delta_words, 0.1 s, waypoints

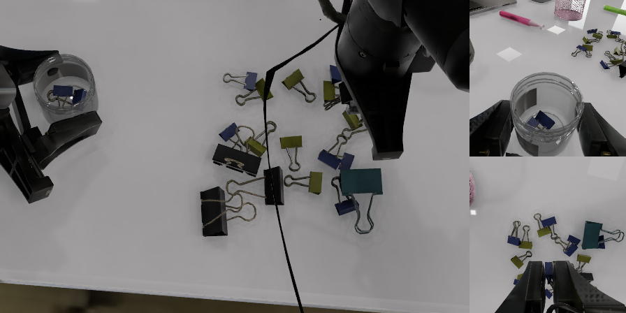R 139 764 332, 0 100 2, 10 2 -100, 6. L -109 825 348, 78 41 47, 52 -2 -85, 50. Camera 853, 5 94 33, 100 -5 0

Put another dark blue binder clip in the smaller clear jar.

R left 80 up 10 away 10 tipaway 7 ccw 24 tipleft 8 close 6 L right 0 tipaway 0 close 6
